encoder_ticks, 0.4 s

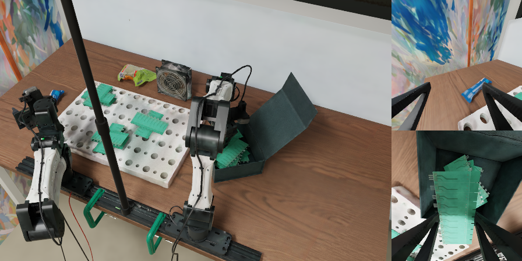R joints 11 102 77 -61 4 53, 334 -197 119, 9 -5 -99, -67 -74 -2, 60. L joints 32 1 3 -7 -37 1, 121 445 207, 36 93 -6, 93 -36 -6, 91. Camera -445 -429 1050, 61 26 -75, 40 -92 1
2178,3206,2925,1356,2090,2648,60,2416,2062,2084,1967,1628,2054,91

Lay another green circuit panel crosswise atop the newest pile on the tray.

2309,3230,2976,1359,2078,2662,48,2416,2062,2084,1967,1628,2054,91
